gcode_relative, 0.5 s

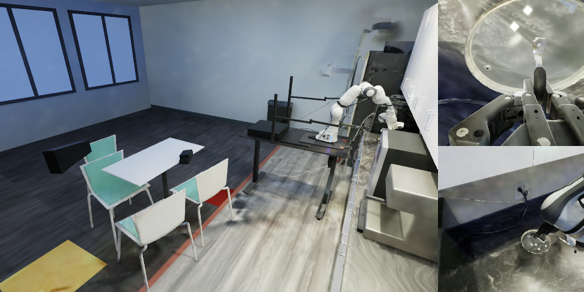R 613 211 90, 42 31 -85, -59 81 1, 14. Camera 162 -2722 1048, -46 78 -41, 86 51 0

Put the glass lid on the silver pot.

G91 G1 X-0.3 Y-0.4 Z2.7 A0.0 B0.0 C-0.2 S0.2
